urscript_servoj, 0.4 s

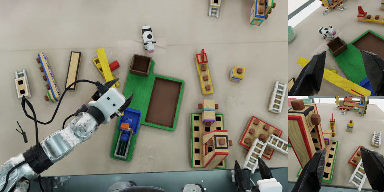R joints 86 -58 -19 -41 52 -39 3, 150 -251 143, 96 11 -24, 11 -99 -1, 52. L joints -59 70 -54 -24 -64 25 11, 349 52 142, 72 -58 -37, -69 -67 -29, 51. Camera 78 5 928, 31 -1 -95, -2 -100 0
servoj([1.4943, -1.0123, -0.3239, -0.7154, 0.9038, -0.6891, 0.0487]) # right
rq_move(93) # right
servoj([-1.0261, 1.2187, -0.9497, -0.4151, -1.1225, 0.4387, 0.1870]) # left
rq_move(95) # left

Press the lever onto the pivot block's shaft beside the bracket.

servoj([1.4743, -1.1173, -0.4418, -0.6624, 1.0519, -0.6506, 0.0669]) # right
rq_move(89) # right
servoj([-0.8303, 1.2590, -0.8346, -0.3773, -1.2756, 0.4597, 0.3414]) # left
rq_move(94) # left
